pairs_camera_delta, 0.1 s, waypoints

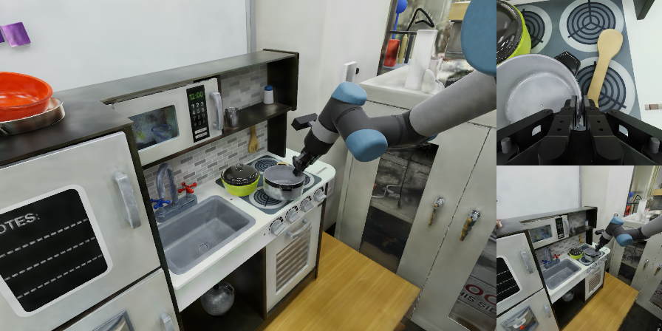R 156 15 895, -31 65 69, 76 -27 59, 7. Camera 523, -4 -86 -50

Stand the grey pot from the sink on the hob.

rotation rx=+0.3 ry=+0.0 rz=-0.1 grip=+25
